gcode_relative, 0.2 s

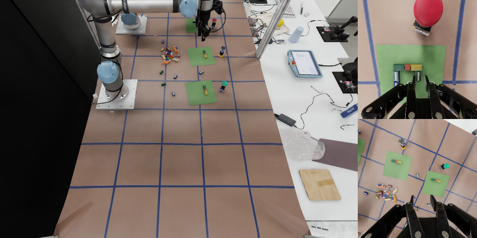R 542 -190 324, 3 -2 -100, 39 -92 3, 47. L 574 348 29, -1 0 -100, -2 -100 0, 27. Camera 416 -1107 1033, 0 47 -88, 100 1 0

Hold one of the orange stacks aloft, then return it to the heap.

T1 G91 G1 X3.7 Y1.7 Z-40.5 A0.2 B0.4 C1.9 S34.1
T2 G91 G1 X-28.8 Y-41.9 Z14.8 A0.0 B-0.1 C4.3 S66.6
